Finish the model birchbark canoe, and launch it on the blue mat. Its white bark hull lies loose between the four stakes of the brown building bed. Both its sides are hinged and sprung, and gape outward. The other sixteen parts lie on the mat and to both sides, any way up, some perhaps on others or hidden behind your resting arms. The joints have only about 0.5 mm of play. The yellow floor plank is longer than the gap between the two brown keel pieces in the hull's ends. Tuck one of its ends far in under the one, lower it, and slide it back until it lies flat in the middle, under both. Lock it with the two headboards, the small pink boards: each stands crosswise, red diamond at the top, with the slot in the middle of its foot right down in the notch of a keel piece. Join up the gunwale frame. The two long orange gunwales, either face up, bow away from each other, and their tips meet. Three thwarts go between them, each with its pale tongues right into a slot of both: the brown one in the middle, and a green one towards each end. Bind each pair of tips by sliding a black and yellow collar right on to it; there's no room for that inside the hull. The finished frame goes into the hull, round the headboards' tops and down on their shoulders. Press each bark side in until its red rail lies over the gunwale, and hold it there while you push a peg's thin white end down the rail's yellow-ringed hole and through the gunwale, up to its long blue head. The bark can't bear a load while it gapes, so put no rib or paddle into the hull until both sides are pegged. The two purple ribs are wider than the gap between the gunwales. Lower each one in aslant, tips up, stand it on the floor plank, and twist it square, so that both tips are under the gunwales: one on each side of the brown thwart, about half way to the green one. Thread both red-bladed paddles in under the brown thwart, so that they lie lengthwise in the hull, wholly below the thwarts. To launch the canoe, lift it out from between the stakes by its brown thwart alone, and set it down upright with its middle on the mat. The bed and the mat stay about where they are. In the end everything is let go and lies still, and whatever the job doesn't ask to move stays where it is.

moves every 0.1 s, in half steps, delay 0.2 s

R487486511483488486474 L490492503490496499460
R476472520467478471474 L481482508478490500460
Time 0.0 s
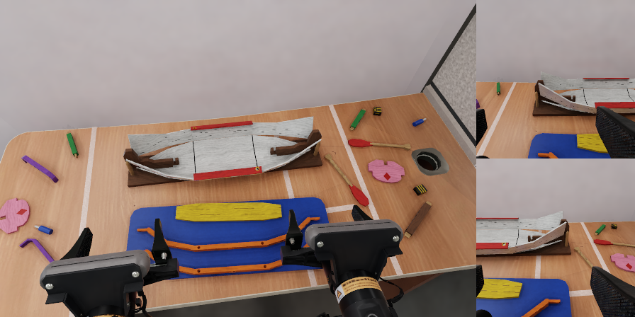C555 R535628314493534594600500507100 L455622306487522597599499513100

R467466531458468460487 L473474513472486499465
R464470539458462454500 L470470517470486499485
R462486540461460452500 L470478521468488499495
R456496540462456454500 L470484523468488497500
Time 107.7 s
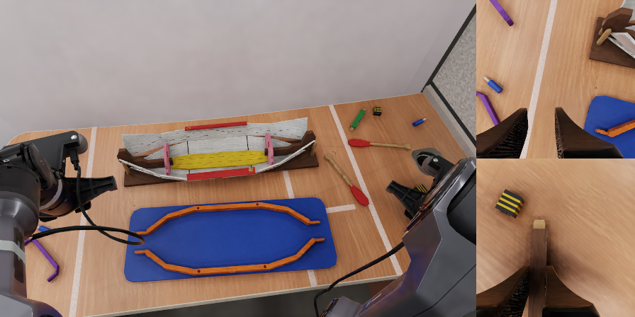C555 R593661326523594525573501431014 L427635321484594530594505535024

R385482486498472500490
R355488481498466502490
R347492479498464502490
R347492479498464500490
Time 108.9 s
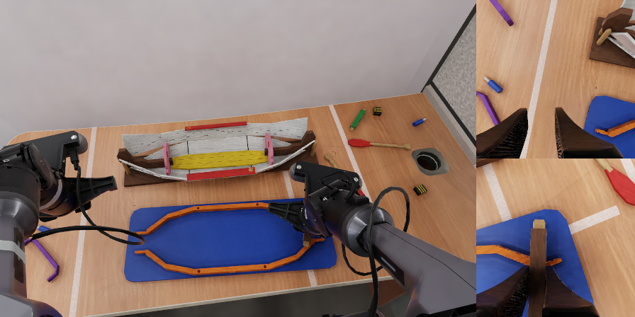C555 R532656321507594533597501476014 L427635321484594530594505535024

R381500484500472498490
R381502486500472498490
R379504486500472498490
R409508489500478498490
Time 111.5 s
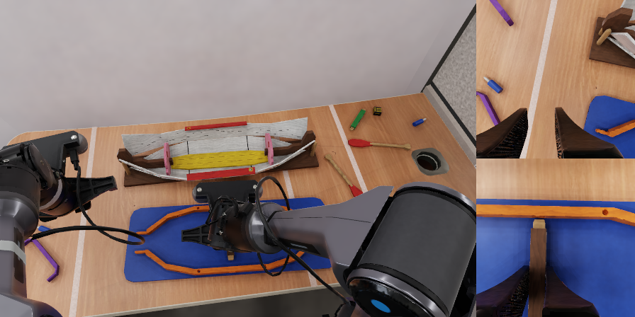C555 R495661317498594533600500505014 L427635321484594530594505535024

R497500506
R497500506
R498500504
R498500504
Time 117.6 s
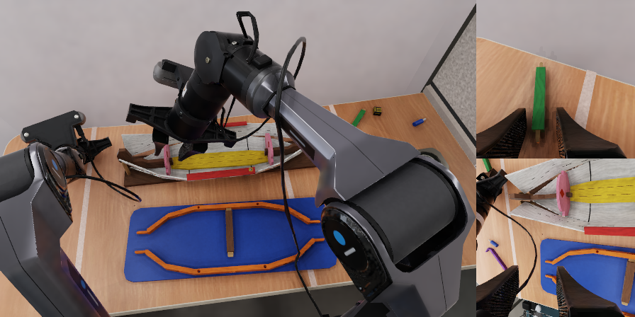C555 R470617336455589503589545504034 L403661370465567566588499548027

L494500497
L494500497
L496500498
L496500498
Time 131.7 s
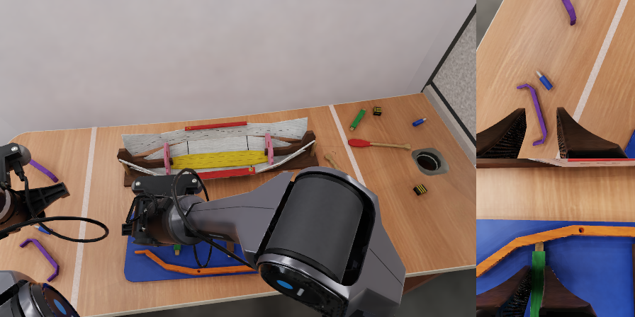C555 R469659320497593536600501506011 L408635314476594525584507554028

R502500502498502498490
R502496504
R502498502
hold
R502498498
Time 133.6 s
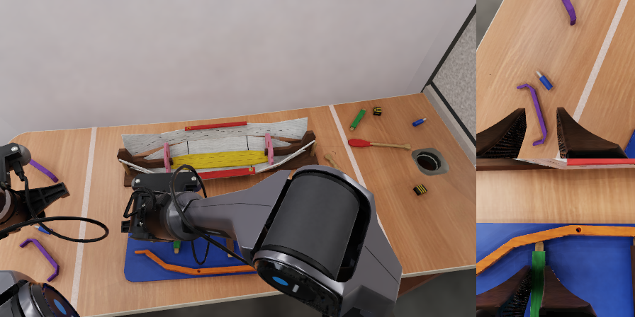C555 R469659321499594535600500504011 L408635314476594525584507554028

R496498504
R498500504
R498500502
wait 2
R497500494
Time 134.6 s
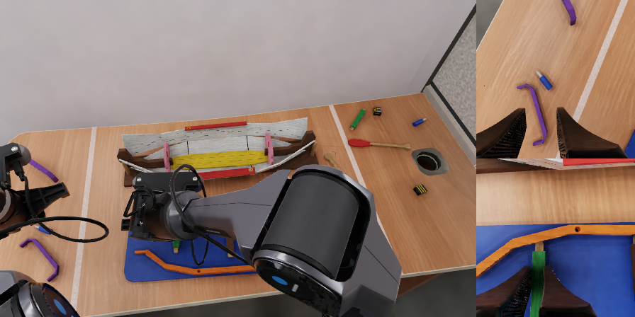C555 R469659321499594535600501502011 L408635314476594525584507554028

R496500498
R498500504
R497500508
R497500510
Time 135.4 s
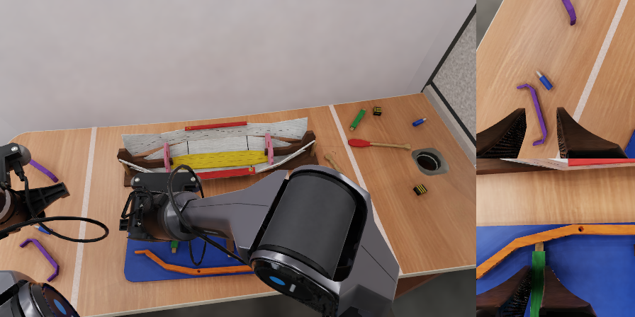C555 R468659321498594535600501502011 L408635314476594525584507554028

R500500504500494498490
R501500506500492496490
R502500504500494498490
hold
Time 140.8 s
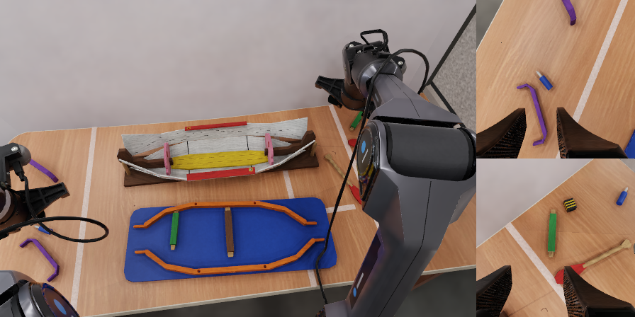C555 R566641383527588539584499445047 L408635314476594525584507554028

R516536522508502499500
R505504513506500499500
R503494508506498499500
R501494508
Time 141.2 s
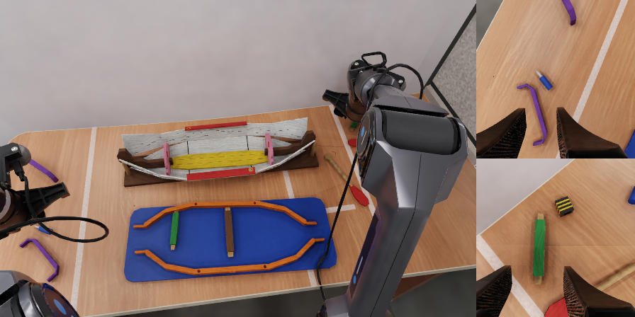C555 R572654387528588539582500443047 L408635314476594525584507554028

R501494508
R502496504
hold
hold
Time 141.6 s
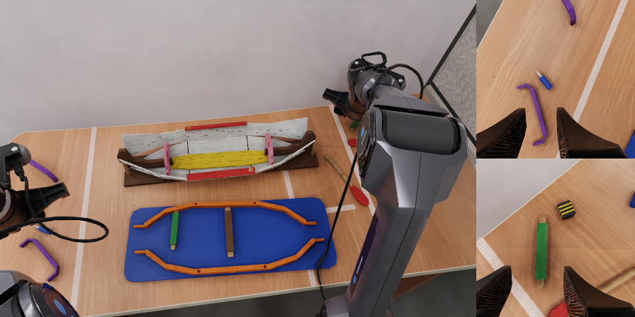C555 R572654388528587541582500443047 L408635314476594525584507554028

hold
hold
hold
hold
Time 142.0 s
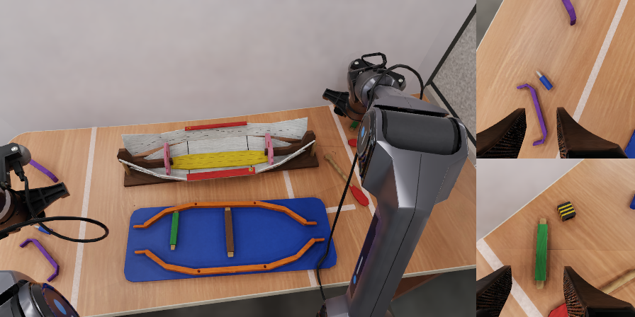C555 R572654388528587541583500444047 L408635314476594525584507554028

R504500504500500500480
R507504509500500500480
R509506513500500500490
R508510517
R508512517
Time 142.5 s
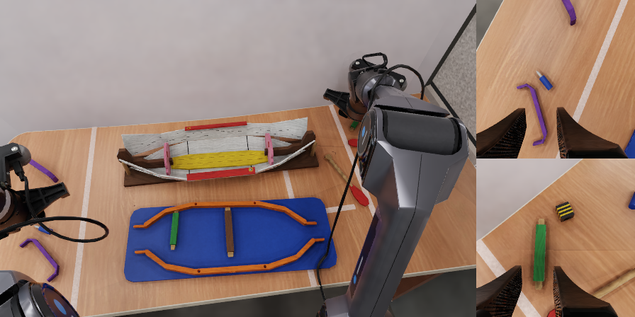C555 R573654388528587541582500443028 L408635314476594525584507554028

R508514517
R508514517
R505512513
R503512510
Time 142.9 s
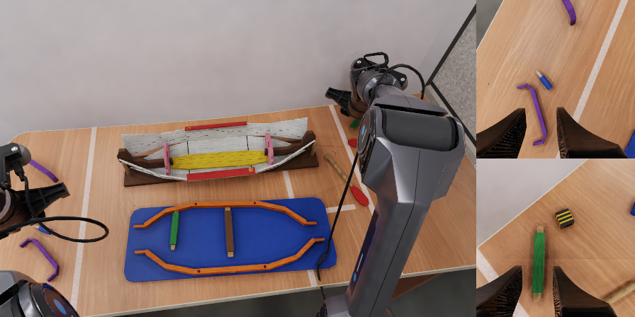C555 R575655391529586542582500443028 L408635314476594525584507554028

R503516510
R505518511500502500500
R505518513
R505516513
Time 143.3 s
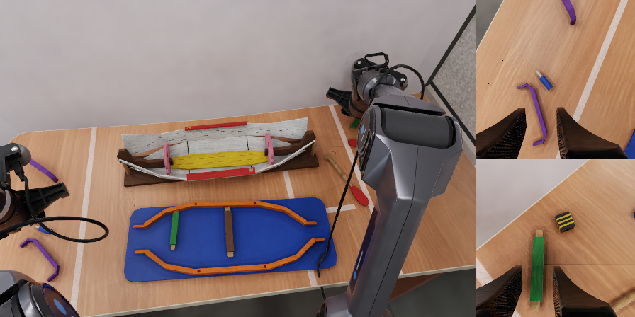C555 R575657392529587541582500443028 L408635314476594525584507554028

R505516513
R505518513
R505516511
R503512508
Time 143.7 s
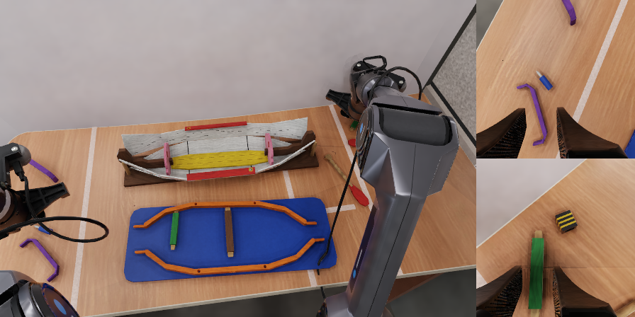C555 R576660393529587541582500443028 L408635314476594525584507554028

R503508508
R501506508
R501504506
R501504506
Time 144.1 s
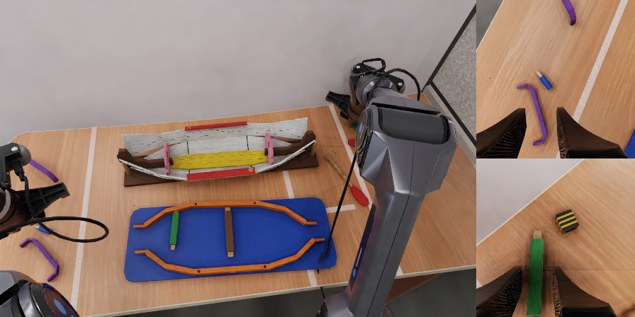C555 R576661393529587541582500443028 L408635314476594525584507554028

R501504506
R501504506
R500502504
R500502502500500500472
R500500502500500500472
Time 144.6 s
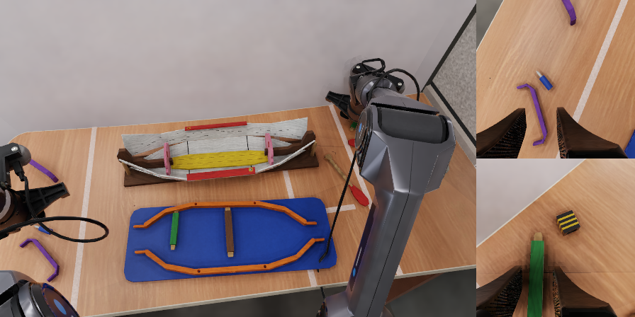C555 R576662394529586541582500443028 L408635314476594525584507554028

R500500500500500500487
R500500500500500500489
R500500500500500500489
R500500500500500500489
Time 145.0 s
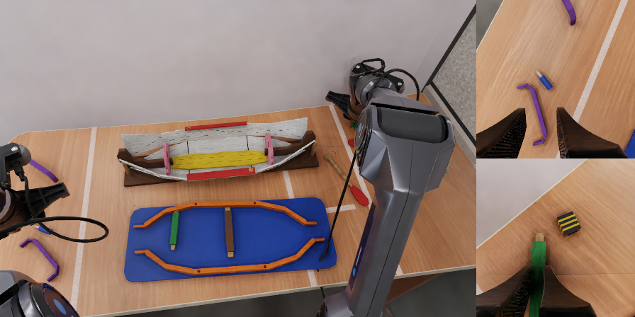C555 R576662394529586541582500443011 L408635314476594525584507554028

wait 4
R498478496
R495454493
R482440478498494500490
R469430467500490502490
R442436434500484502490
R421450404498478502490
R405468386496472500490
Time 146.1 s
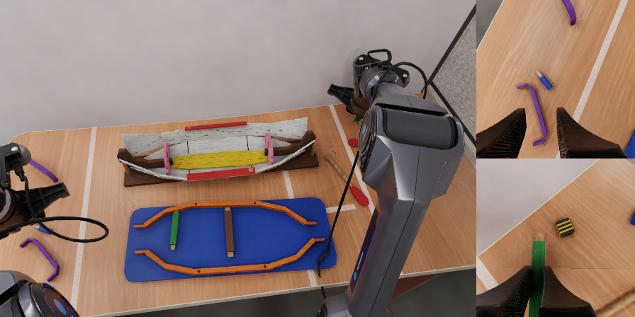C555 R575653391528586543583500445011 L408635314476594525584507554028

R399478383500468500490
R403488388502470500490
R408494392502472500490
R414498399502474500490
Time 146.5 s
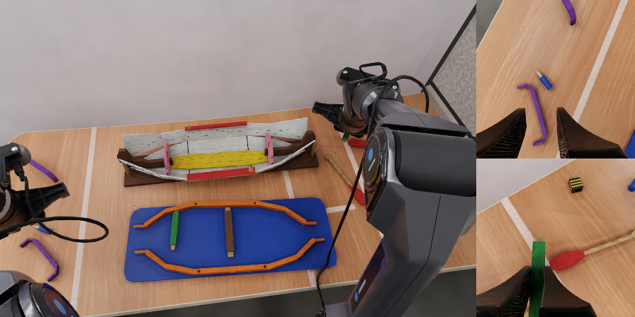C555 R561647372522587544590500457011 L408635314476594525584507554028

R419502401502474500490
R416508397502474500490
R411512389500472500490
R407518382500472500490
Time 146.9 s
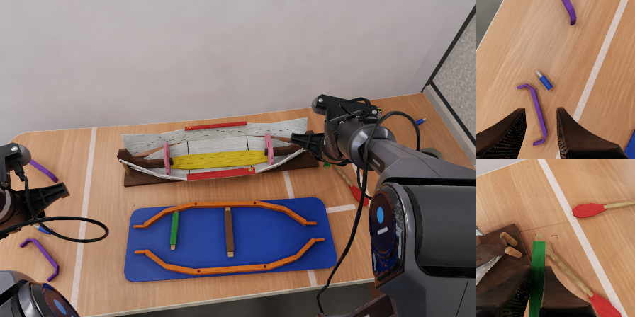C555 R547647355515587547596500471011 L408635314476594525584507554028

R408522378500472500490
R408530378500472502490
R410536380500472502490
R431540403500480500490
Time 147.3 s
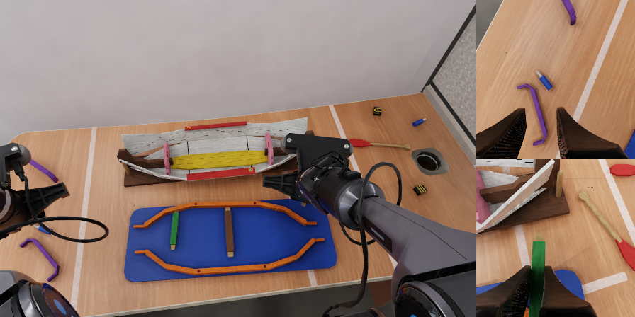C555 R531650336507587549599500488011 L408635314476594525584507554028

R453542425500486500490
R480540456
R496538478
R503528488
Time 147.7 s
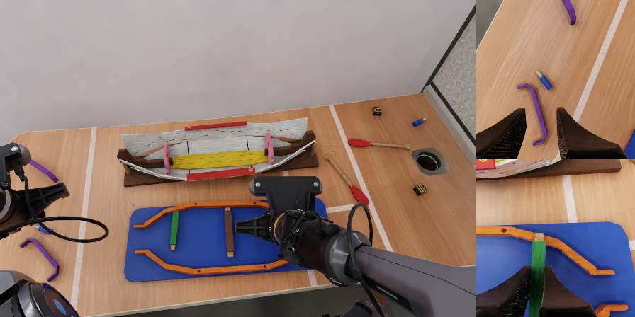C555 R519656321499586550600501501011 L408635314476594525584507554028

R503518490
R505510490
R507510491
R507510491496500496490
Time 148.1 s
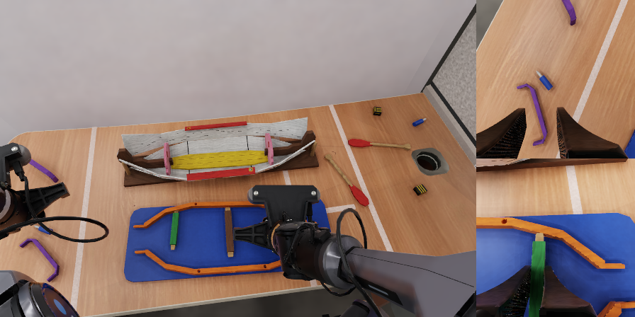C555 R518658320498586552600502501011 L408635314476594525584507554028

R507510491496500496490
R507506493
R507504495
R504502498
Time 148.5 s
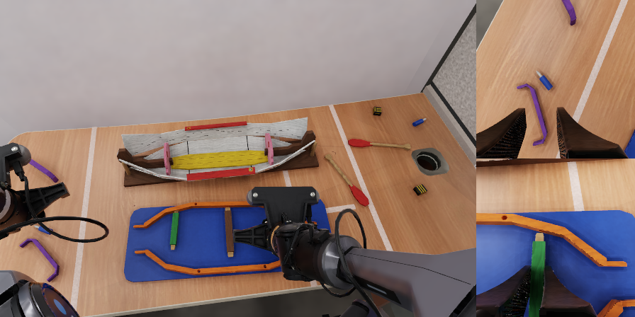C555 R518659319498586551600502501011 L408635314476594525584507554028

hold
hold
hold
hold
hold
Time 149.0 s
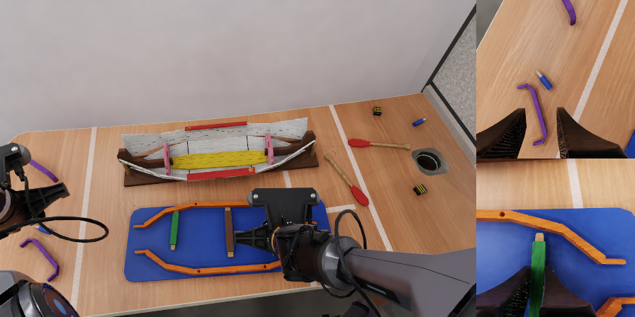C555 R518660319498586550600501501011 L408635314476594525584507554028

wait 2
R500502502
R502506504
R501506508
R499504510
R497502510
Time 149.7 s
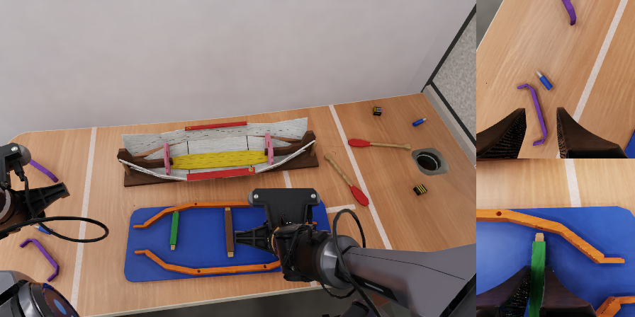C555 R519660319500587550600500500011 L408635314476594525584507554028

R495500512500496500490
R495500510
R495500506
R496500504
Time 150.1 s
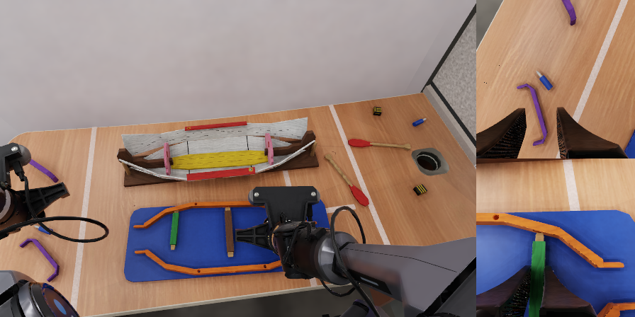C555 R519660320500586550600500500011 L408635314476594525584507554028

R496500504
R496500504
R496500504
R496500502
R496500502
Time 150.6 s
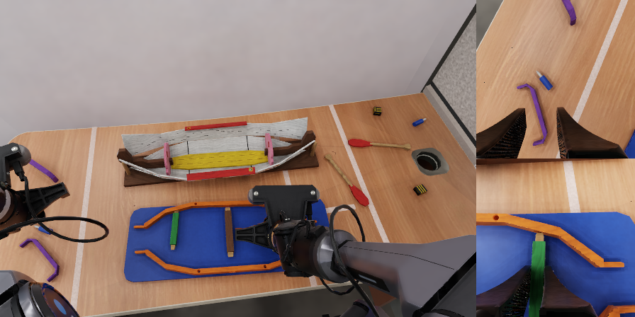C555 R519660321500586550600499501011 L408635314476594525584507554028

R496500502
hold
hold
hold
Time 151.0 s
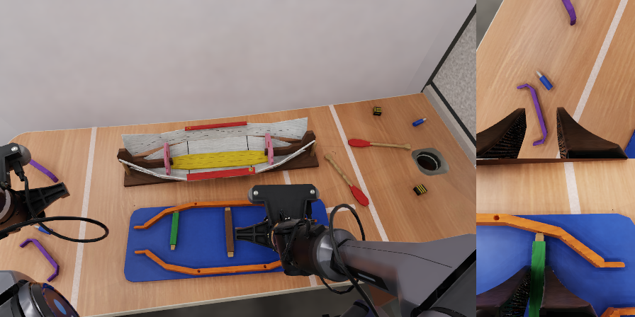C555 R519660321500586550600499501011 L408635314476594525584507554028

R498500496
R499500494
R499498494498498502490
R499498494
R498498498
R498500500
R498500504500500504490
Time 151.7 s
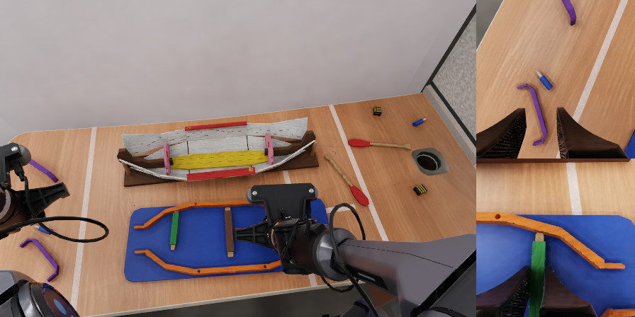C555 R519660321500587550600498503011 L408635313476594525584507554028

R497498506
R497500506
hold
hold
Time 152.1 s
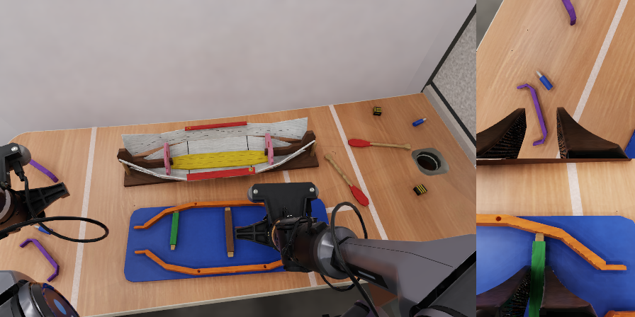C555 R519660322499587549600500503011 L408635313476594525584507554028

hold
hold
R500500500500500500522
R500500500500500500522
R500498500500500500516
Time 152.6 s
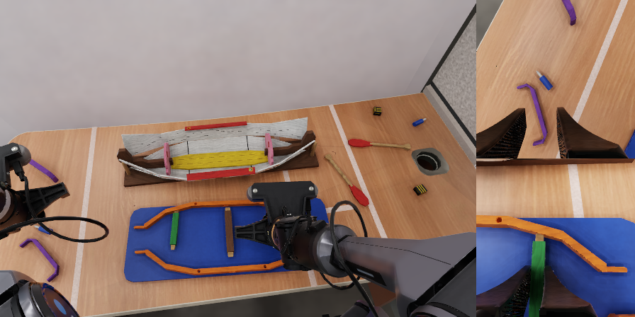C555 R519660322498587549600500504014 L408635313476594525584507554028

hold
hold
hold
hold
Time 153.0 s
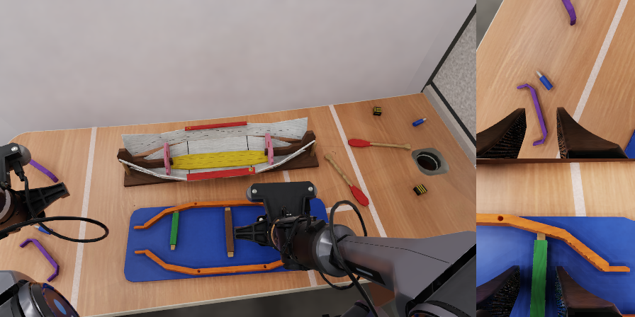C555 R518661322498587549600500504032 L408635313476594525584507554028

hold
hold
hold
hold
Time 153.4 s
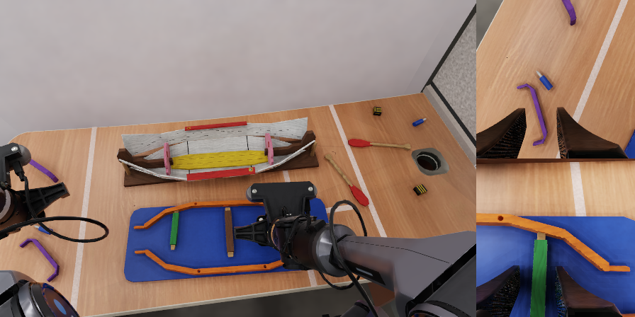C555 R518661322498587549600500504032 L408635313476594525584507554028

R498468500
R498438498
R479442486494498499500
R461462472486498499500
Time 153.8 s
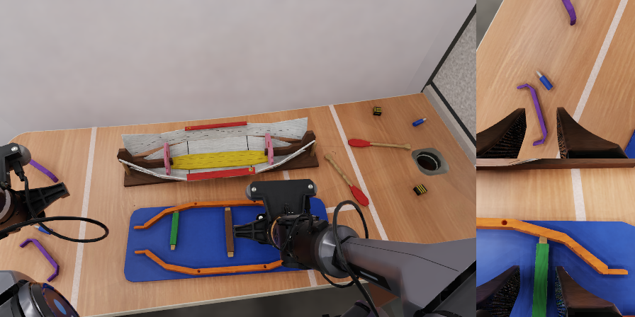C555 R518657323497586550600501504032 L408635313476594525584507554028

R418484456478496498517
R387492444474496497517
R395508447474498495508
R418524456478500496500
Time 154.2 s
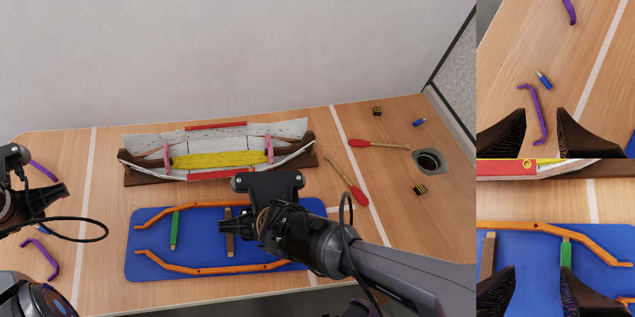C555 R509650319496589545600501506044 L408635313476594525584507554028

R459524472486502495500
R485518484492502495500
R501510492496502496500
R505508494
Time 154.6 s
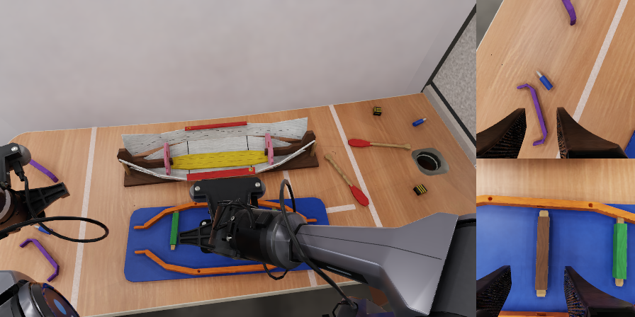C555 R495652313495593536600502508049 L408635313476594525584507554028

R504508496
R502508496
R502506496
R502504498
hold
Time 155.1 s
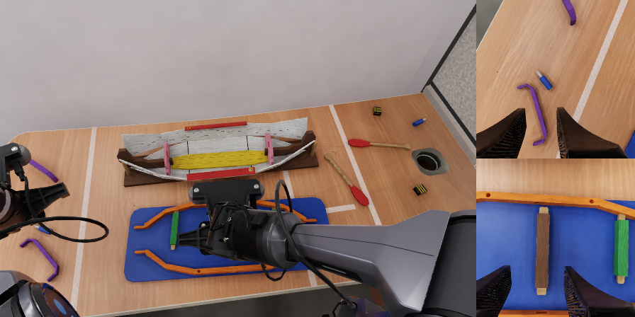C555 R495652313497594535600501507049 L408635313476594525584507554028

hold
hold
R500516522500500500481
R499530546500500500481
R497538546502500500491
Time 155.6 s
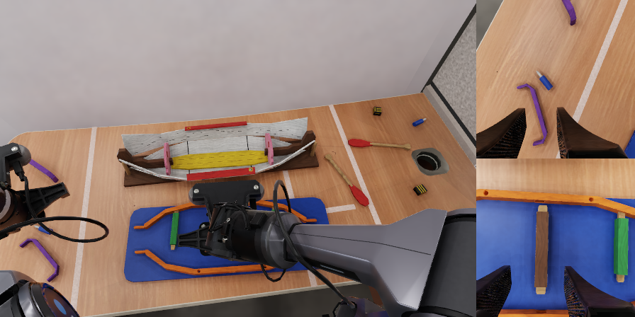C555 R495653312498594534600500507044 L408635313476594525584507554028

R492536537
R490526521504496504500
R493518511
R497510506
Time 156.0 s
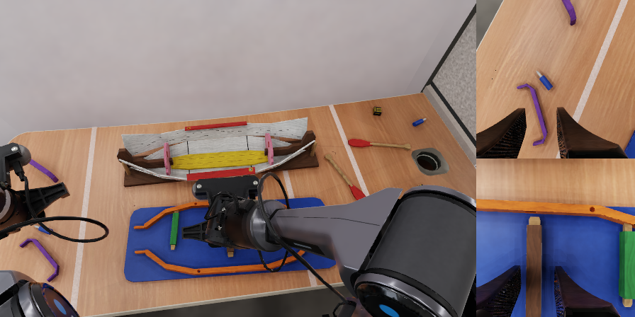C555 R496659318500594534600498506030 L408635313476594525584507554028

R500506502
hold
hold
hold
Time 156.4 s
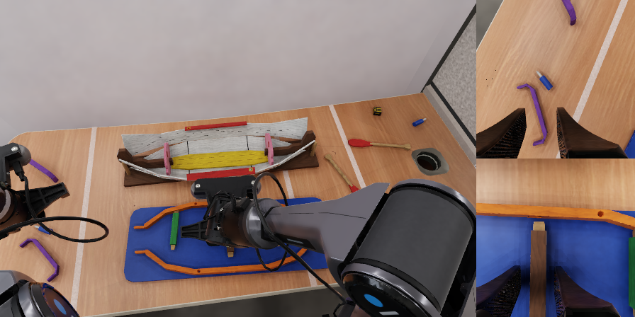C555 R495660319498594534600500506030 L408635313476594525584507554028

hold
R502502500500498500469
R502502500500498500469
R502500500500498500485
R502500500500500500487
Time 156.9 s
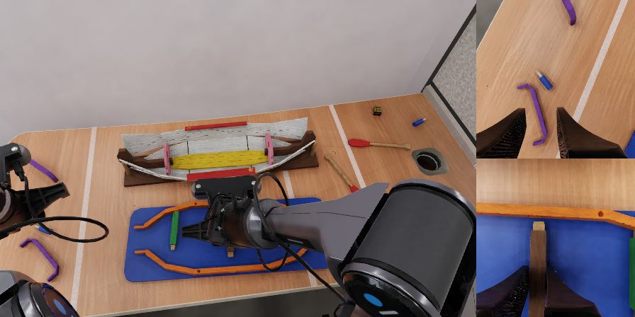C555 R495661319498594534600500506014 L408635313476594525584507554028

R502500500500500500487
R502500498500500500487
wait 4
R502496498
R502492498
R496494500498502498490
R490496501500506498490
R486496501500506500490
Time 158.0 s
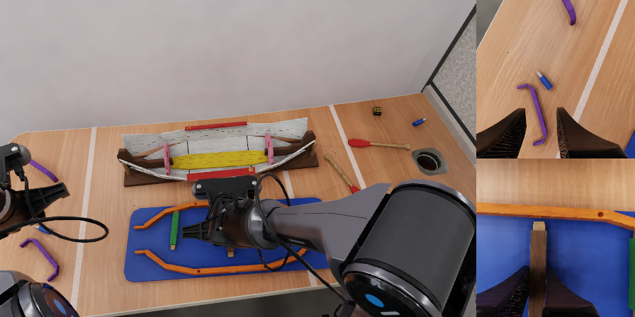C555 R495661319497594534600500507014 L408635313476594525584507554028

R488496503500506500490
R489496505
R492496503
R492496503
